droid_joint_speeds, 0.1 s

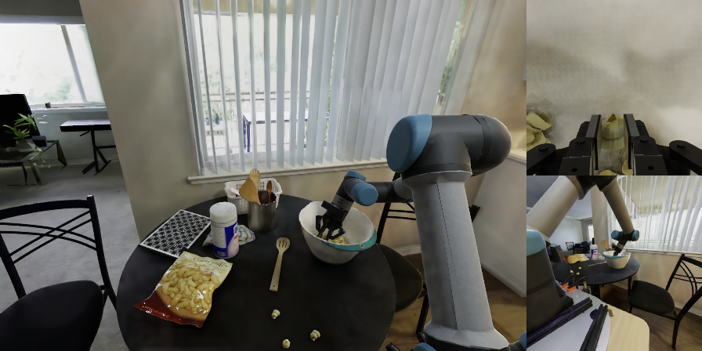R joints -196 -51 94 -119 -65 -144, 639 69 78, -9 47 -88, 83 52 19, 17. Camera -97 527 744, 88 -25 -41, -27 -96 0

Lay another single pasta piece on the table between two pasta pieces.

[0.28, -0.23, -0.06, -0.15, -0.80, 0.36, 0.80]
